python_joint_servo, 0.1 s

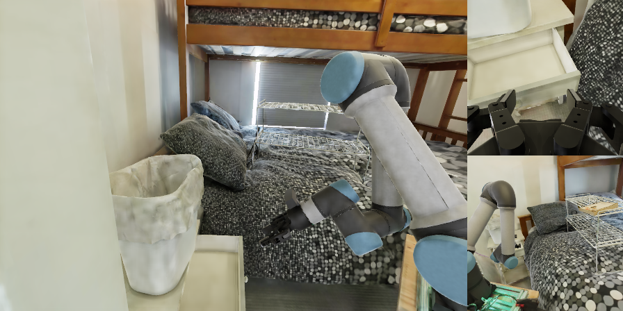R joints -205 -44 148 -225 -49 -38, 482 97 -9, 63 42 -65, 45 -88 -13, 65. Camera 182 630 475, 60 -73 -33, -76 -65 3
arm.servo_j([-3.586, -0.766, 2.580, -3.931, -0.862, -0.655])
arm.gripper.move(0.065)

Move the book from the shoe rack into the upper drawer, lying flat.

arm.servo_j([-3.693, -0.847, 2.614, -3.939, -0.806, -0.526])
